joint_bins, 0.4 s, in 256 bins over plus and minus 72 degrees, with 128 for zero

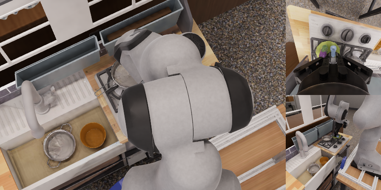R joints -30 3 12 -162 59 173 48, 344 -155 53, 22 6 -97, -20 98 1, 16. Camera -61 124 1433, 26 -13 -96, -46 -89 0

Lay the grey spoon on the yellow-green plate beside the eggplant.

128 128 128 128 127 128 129 93
